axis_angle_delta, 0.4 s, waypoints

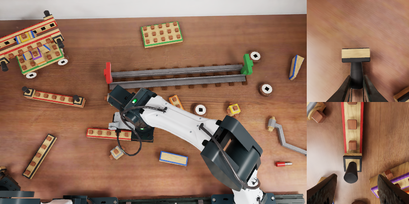R 242 60 74, 0 1 -100, 99 -11 0, 57. L 97 529 20, 53 34 -78, 60 -80 5, 17. Camera 31 29 898, 35 0 -94, -3 -100 -1

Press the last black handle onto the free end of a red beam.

right rotation: -0.11 0.20 -0.97 0.1; gripper: 5.7
left position: 6.8 -4.2 5.4; rotation: -0.94 -0.33 0.01 17.7; gripper: 0.0
